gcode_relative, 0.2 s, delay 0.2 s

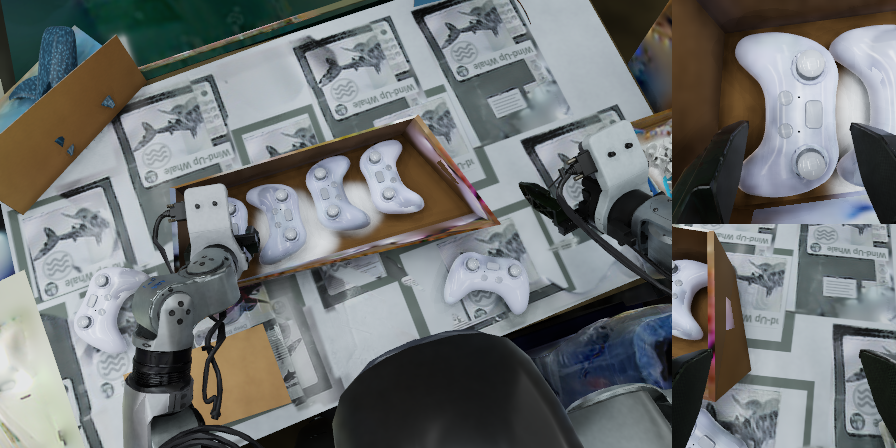R 255 -269 173, 73 13 -67, 15 -99 -2, 80. L 332 138 62, 54 -10 -84, -15 -99 1, 58. Camera 113 56 771, 26 -9 -96, -30 -95 0

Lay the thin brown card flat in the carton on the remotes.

T1 G91 G1 X0.0 Y0.0 Z0.0 A0.0 B0.0 C0.0 S81.8
T2 G91 G1 X-17.4 Y6.9 Z19.0 A-0.9 B-4.9 C-5.7 S28.0
